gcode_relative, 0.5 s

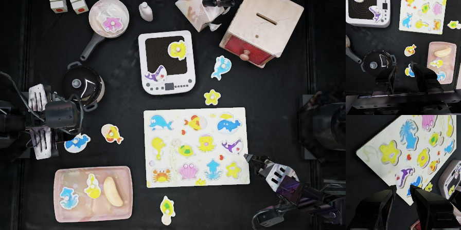R -89 -218 58, 35 51 -79, 39 68 62, 22. L 7 224 121, 5 -46 -88, -99 -17 3, 33. Camera -12 3 677, 7 -2 -100, 1 -100 2

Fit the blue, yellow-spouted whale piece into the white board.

T1 G91 G1 X-39.0 Y-8.3 Z-17.5 A4.9 B-1.7 C-1.7 S22.8
T2 G91 G1 X-37.8 Y43.7 Z-45.1 A-1.8 B-1.1 C-4.7 S33.6
